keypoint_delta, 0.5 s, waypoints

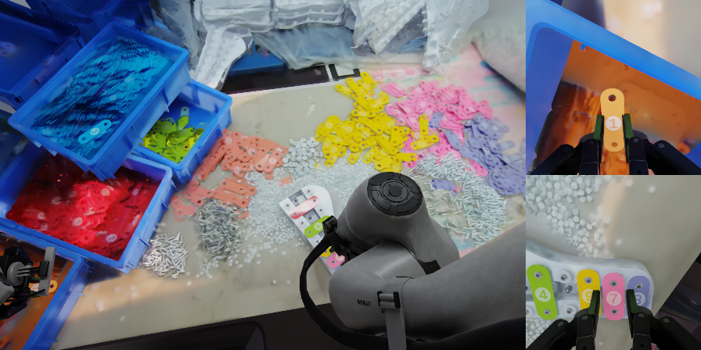R 172 742 170, 0 100 -1, 58 -1 -82, 35. L -479 735 100, 0 100 0, 13 0 -99, 25. Camera 790, 0 90 44, 100 0 0

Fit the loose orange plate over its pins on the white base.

R502488500498501502503500495 L500500500497500524503500475
